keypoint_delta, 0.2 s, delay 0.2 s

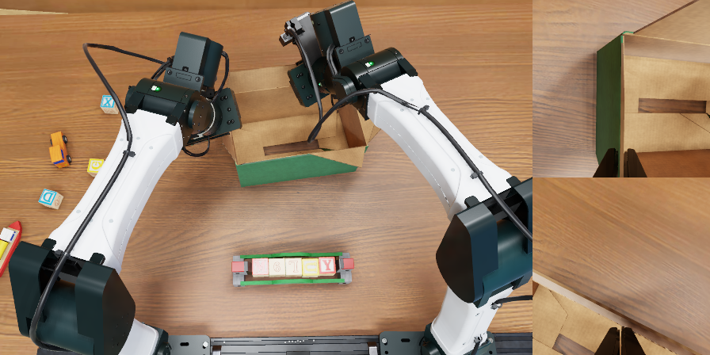R 53 689 432, -35 79 51, 83 1 55, 0. L -88 702 349, 16 91 38, 95 -25 19, 3. Camera 882, -1 94 33, 100 1 0

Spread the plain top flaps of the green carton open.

R499501514502499503502499503 L500499500495502499504499501
